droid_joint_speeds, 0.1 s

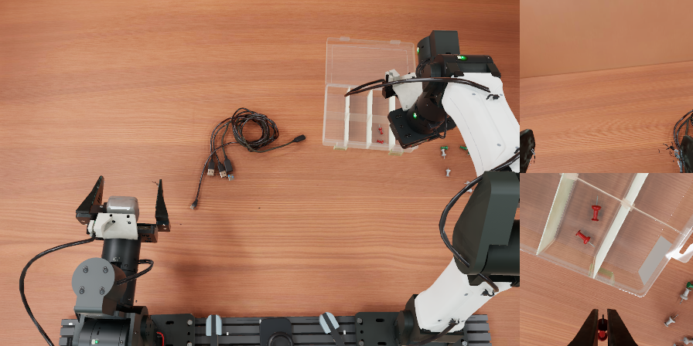R joints -2 109 83 -63 0 -21, 356 -261 89, 2 0 -100, 32 -95 1, 7. L joints -3 0 0 -5 0 7, 244 240 173, 100 -3 -9, -4 -99 -13, 93. Camera 43 19 881, 30 1 -96, -1 -100 -1

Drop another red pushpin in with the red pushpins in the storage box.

[0.19, 0.36, 0.43, -0.06, 0.01, 0.12, 1.00, 0.00, 0.00, 0.00, 0.00, 0.00, 0.00, 0.00]
